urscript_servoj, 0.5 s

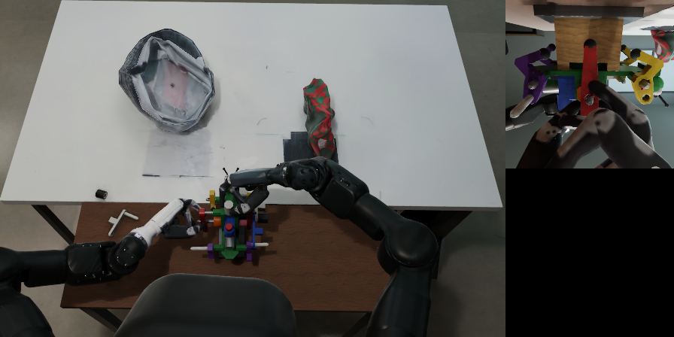R joints -76 -30 72 25 33 -5 36, 440 32 172, -73 64 -25, 65 76 1, 18, tips -74 92 151, -80 133 160, -83 101 130, -110 121 131, -96 103 84. L joints -60 52 -91 -16 -57 7 41, 442 89 103, 8 -100 -1, 100 8 -2, 18, tips 65 99 154, 69 141 158, 74 111 130, 101 133 132, 88 112 84. Camera 28 -40 1102, 49 2 -87, 5 -100 1
servoj([-1.3245, -0.5249, 1.2630, 0.4312, 0.5815, -0.0815, 0.6270]) # right
rq_move(199) # right
set_thumb([-0.074, 0.092, 0.151]) # right
set_index([-0.080, 0.133, 0.160]) # right
set_middle([-0.083, 0.101, 0.130]) # right
set_ring([-0.110, 0.121, 0.131]) # right
set_little([-0.096, 0.103, 0.084]) # right
servoj([-1.0508, 0.9039, -1.5967, -0.2769, -1.0013, 0.1217, 0.7133]) # left
rq_move(201) # left
set_thumb([0.065, 0.099, 0.154]) # left
set_index([0.069, 0.141, 0.158]) # left
set_middle([0.074, 0.111, 0.130]) # left
set_ring([0.101, 0.133, 0.132]) # left
set_little([0.088, 0.112, 0.084]) # left

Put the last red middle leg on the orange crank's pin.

servoj([-1.3261, -0.5259, 1.2676, 0.4257, 0.5814, -0.0600, 0.6217]) # right
rq_move(255) # right
set_thumb([-0.074, 0.091, 0.151]) # right
servoj([-1.0672, 0.8816, -1.6035, -0.2796, -1.0238, 0.1373, 0.7275]) # left
rq_move(255) # left
